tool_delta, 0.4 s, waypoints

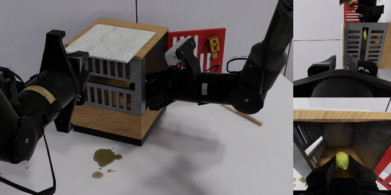R -13 414 766, -87 17 46, 47 0 89, 35. L -107 313 643, 32 2 95, -1 100 -2, 26. Camera 509, 0 50 86, 100 0 0

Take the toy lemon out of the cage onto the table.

R488504427496493501495 L500500500500500500501
